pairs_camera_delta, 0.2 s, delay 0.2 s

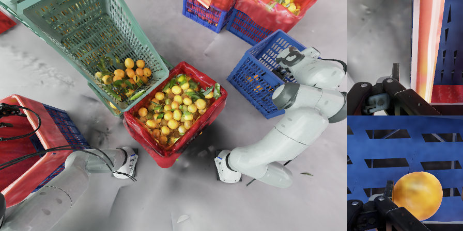R 716 -240 938, -30 39 87, -61 -78 14, 73. L -802 25 576, 2 28 96, -72 68 -18, 70. Camera 915, -2 -29 -96

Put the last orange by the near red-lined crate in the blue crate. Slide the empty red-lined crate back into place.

R: position x=-8 y=-23 z=-92 rotation rx=-0.2 ry=+0.1 rz=+0.0 grip=+1 | L: position x=+0 y=+0 z=+0 rotation rx=+0.1 ry=+0.0 rz=+0.0
